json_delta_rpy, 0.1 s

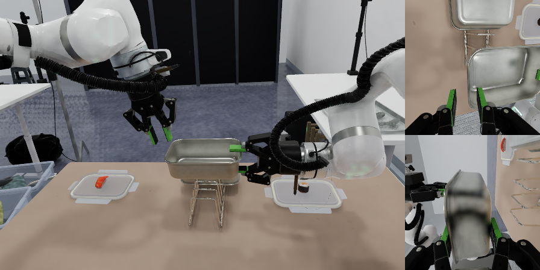R 494 -92 193, 7 100 0, -1 0 -100, 56. L 505 89 255, -1 -23 -97, -6 -97 23, 35. Camera -138 -65 557, 90 7 -42, 5 -100 -5

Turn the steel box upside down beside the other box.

{"right": {"position": {"x": 0.2, "y": -0.5, "z": 0.0}, "rotation": {"roll": 0.6, "pitch": 8.4, "yaw": 0.0}, "grip": 0.18}, "left": {"position": {"x": 0.9, "y": 16.3, "z": 0.9}}}
